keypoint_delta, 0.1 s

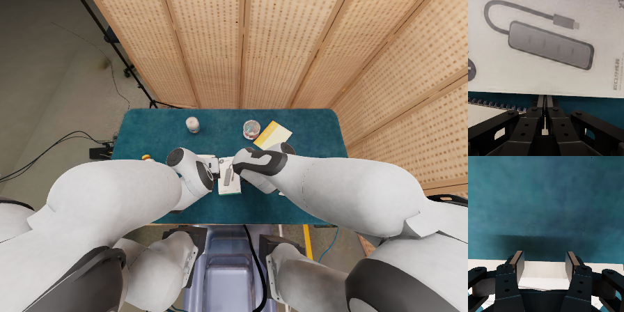R 46 763 203, -41 91 0, 8 3 -100, 45. L -96 774 190, 29 96 3, 12 -1 -99, 1. Camera 846, 0 93 37, 100 0 0

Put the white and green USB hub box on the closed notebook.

R435503508493499496494494487 L470484505512496500514497491
